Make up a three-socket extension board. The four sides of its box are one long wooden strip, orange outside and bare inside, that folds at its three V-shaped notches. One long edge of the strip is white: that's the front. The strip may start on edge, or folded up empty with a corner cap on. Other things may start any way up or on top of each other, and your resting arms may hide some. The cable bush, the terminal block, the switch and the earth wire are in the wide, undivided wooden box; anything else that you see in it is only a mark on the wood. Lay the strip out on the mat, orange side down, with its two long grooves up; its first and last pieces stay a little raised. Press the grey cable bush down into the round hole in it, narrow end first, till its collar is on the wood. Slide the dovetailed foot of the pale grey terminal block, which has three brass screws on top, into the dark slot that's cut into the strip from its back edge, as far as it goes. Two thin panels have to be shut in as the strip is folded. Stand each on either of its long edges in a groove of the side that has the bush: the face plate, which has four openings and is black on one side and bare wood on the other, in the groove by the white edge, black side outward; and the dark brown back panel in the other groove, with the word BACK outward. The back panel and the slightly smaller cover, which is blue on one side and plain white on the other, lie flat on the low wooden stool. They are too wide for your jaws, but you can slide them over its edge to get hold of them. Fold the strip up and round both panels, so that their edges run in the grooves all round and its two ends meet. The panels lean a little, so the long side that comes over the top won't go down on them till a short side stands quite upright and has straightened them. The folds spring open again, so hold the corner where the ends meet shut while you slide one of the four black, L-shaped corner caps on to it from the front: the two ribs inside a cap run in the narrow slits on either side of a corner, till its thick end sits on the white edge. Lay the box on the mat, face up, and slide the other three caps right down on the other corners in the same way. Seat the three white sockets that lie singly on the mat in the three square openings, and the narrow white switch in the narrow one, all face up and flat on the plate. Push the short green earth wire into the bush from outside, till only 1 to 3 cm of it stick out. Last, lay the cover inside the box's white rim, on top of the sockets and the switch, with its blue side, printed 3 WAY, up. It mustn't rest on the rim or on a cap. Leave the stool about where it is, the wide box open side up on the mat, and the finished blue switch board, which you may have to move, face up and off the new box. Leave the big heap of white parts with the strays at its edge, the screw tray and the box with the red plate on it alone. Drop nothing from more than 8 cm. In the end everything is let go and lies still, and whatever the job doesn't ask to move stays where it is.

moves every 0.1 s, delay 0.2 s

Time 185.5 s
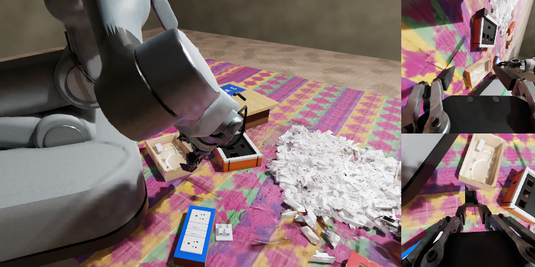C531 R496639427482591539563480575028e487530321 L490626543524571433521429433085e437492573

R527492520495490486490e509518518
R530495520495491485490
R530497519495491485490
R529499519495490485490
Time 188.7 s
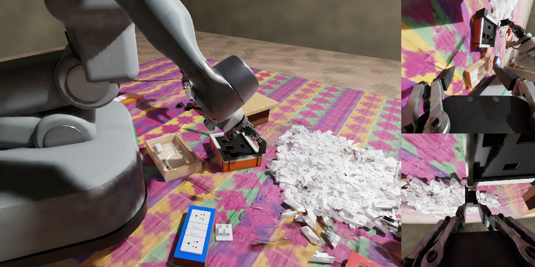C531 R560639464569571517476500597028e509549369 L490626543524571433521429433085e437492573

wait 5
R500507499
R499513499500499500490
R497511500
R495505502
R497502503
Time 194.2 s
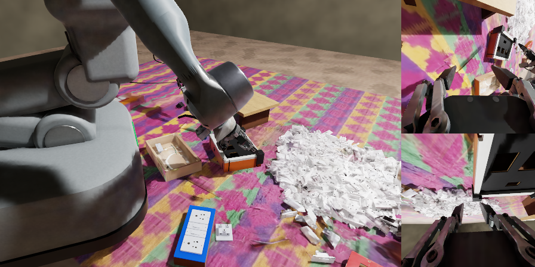C531 R553643454569570518475500597040e506549361 L489632550538584461539447424078e421487575

R493493480 L499503500504495500500
R493490474 L500505506507492499500
R494491466 L498506504507491499500
R493490469 L497506502507491500494
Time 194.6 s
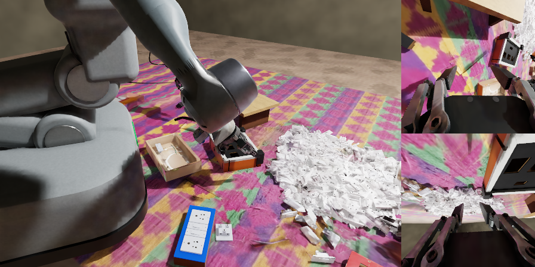C531 R551640443569570517476500597040e505544350 L489635554543587474546454424077e418487575

R492489469 L498506503508491500494
R492490468 L498506503508492499500
R492490469e488482470 L497507503507492500500e498507500
R493489468e487481471 L497507503507491500500e501508500
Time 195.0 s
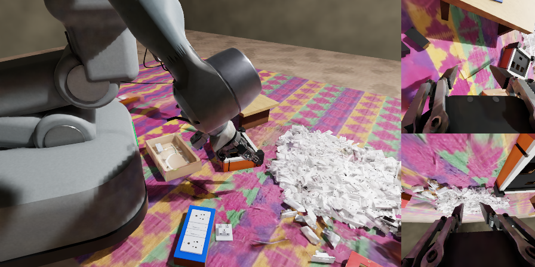C531 R549636429569570517475500597040e503537338 L488637557546588491556463426072e416488575

R493490468 L499506503507491499500
R494489469 L497508502507492500494
R493489468 L498508503508492500494
R493490467 L498507503508492500495
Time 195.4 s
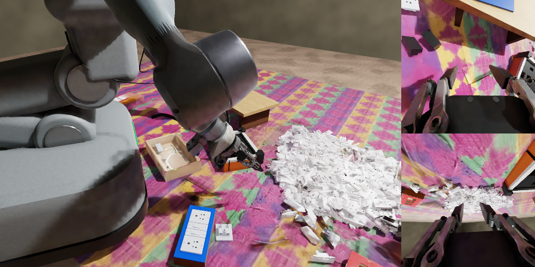C531 R547631415569570518475500597040e498528327 L487640561547588508565471430070e418491575

R493491468 L497507503508492500495
R493490468 L497508504508491500500
R493490467 L497508503507491500500
R496495481 L497509505509490500500e513523495
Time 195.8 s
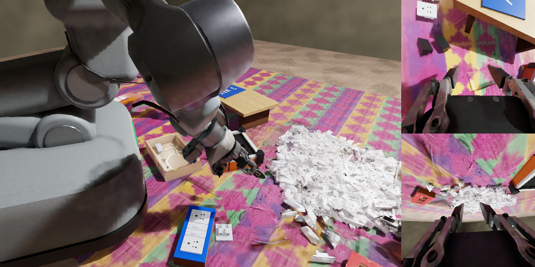C531 R545627401569570518475500597040e495518318 L486643564545586526574480436063e425497574

R497499496 L497511508511488500500e514530493
R498500503 L497512508512487499494
R499500502 L497512509512487499494
L495513509512486499493
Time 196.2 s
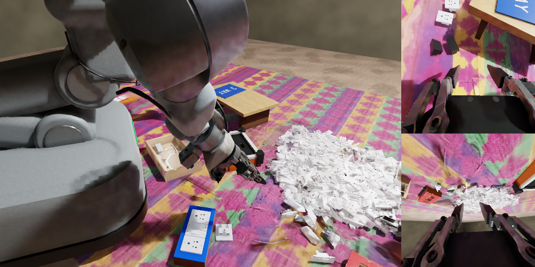C531 R544625396569570517475500597040e493512315 L485646568540580544583488445062e429506572

L494512511512485499495
L492514511511485499495
L492513514512485499500
L491514515512485500495
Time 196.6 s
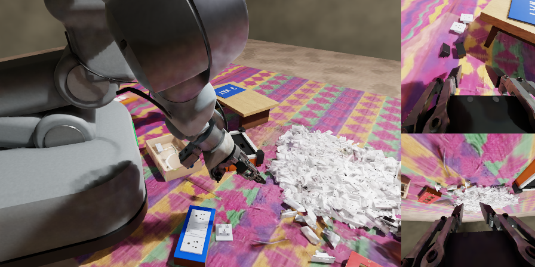C531 R544625396569570518475500597040e493512315 L485650573531568567592496462053e419530562

L493513513510487500500
L494510512508490500500
L496507511504494500500
L498506509502497500500
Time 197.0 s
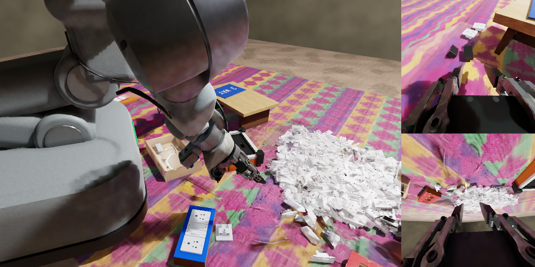C531 R544625396569570518475500597040e493512315 L483654578518557580598500478049e415545551

L500504508e488511487
L500505505e485513484
L496506506500497500500
L498505507
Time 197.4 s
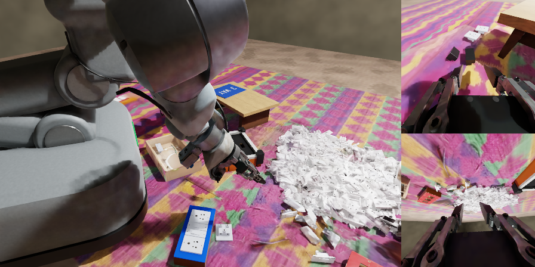C531 R544625396569571518475500597040e493512315 L483656581517555582598500480049e414550546

L501503503
Le492508490
Le492507490
L498502499
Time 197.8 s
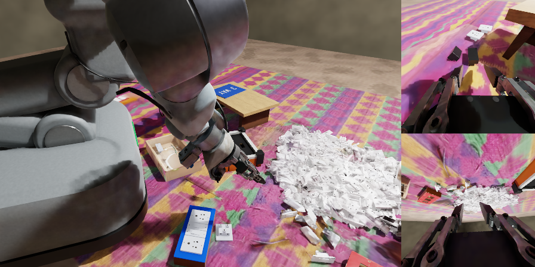C531 R544625396569571518475500597040e493512315 L483657583515554582598500482049e412551544

hold
hold
hold
hold
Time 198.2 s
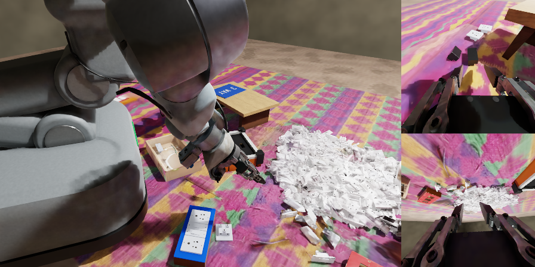C531 R544625396569571518475500597040e493512315 L483657583515555582598500482049e411553542

L501504506501498500500
L502507511501497500500
L502506513500497500500
L501503509e494510486
L501503507e491511483
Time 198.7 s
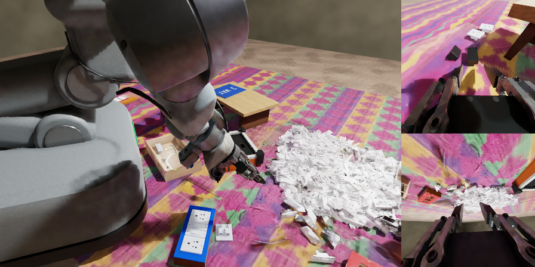C531 R544625396569571518475500597040e493512315 L483659585513554583599500484049e412554540

L497506505
L498504508
L500504507
L501504507e498507488
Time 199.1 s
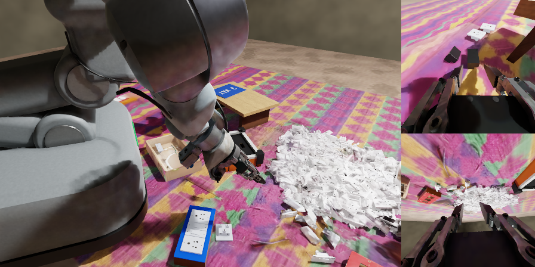C531 R544625396569571518475500597040e493512315 L484661588512554583599500485049e410557536

L501503507e496508486
L497503503500498500460
L497501502500499501460
L499500500500499500463
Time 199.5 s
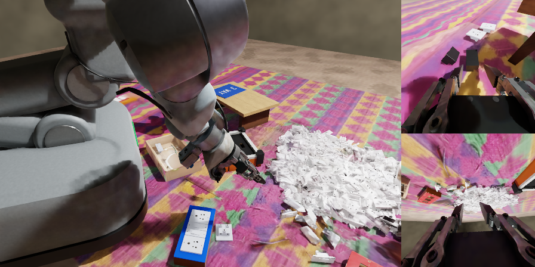C531 R544625396569571518475500597040e493512315 L485662590512554583599500485043e409559533

L500500500500500500474
L500499501500500500473
L500499501500500500473
hold
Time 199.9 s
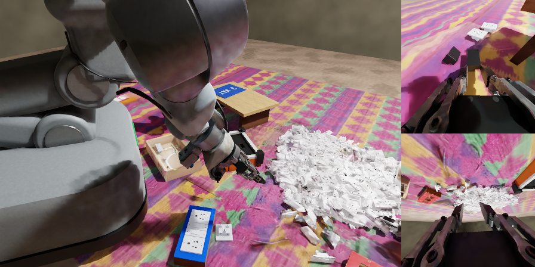C531 R544625396569571518475500597040e493512315 L484662590512554583599500486028e408558534

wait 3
L501483495497499500490
L503467490495499500490
L512470478490499498490
L515484465484498497490e486497500
L512492475489498498490e490502494
L510493477489497498490
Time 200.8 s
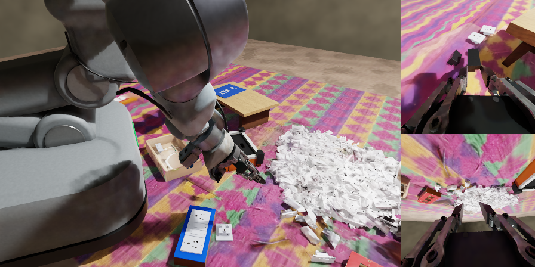C531 R544625396569571518475500597040e493512315 L485653584509564577599500488028e405555538

L509495469484497499490
L510493479490499498490
L510492480490498498490
L508495470485497499490
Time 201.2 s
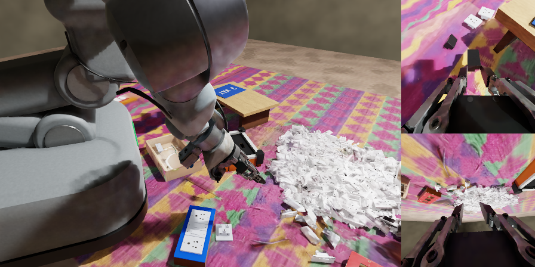C531 R544625396569571518475500597040e493512315 L489651573508577564600496493028e402555538

L511492481490498498490
L510493480490498498490e500504495
L510494470485497499490e501505494
L509494479490498499490
